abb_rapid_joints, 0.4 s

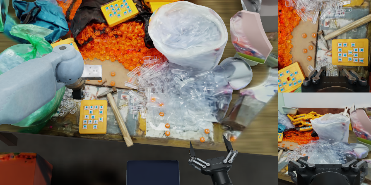R joints -96 77 33 128 9 -15 -4, 420 -205 143, 95 17 -28, 18 -98 2, 104. L joints -47 -61 101 -76 -42 32 47, 590 197 100, 14 0 -99, -99 0 -14, 29. Camera 127 6 1205, 39 0 -92, -1 -100 0
T_ROB_R: MoveAbsJ [-96.5,77.5,32.9,128.4,9.5,-14.8,-3.8], vmax, fine, tool0;
T_ROB_R: g_MoveTo 103.6;
T_ROB_L: MoveAbsJ [-47.0,-60.9,100.8,-75.7,-42.1,31.5,46.9], vmax, fine, tool0;
T_ROB_L: g_MoveTo 28.5;

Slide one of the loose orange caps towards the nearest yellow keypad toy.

T_ROB_L: MoveAbsJ [-45.2,-63.2,101.1,-70.7,-42.7,29.9,47.9], vmax, fine, tool0;
T_ROB_L: g_MoveTo 27.6;
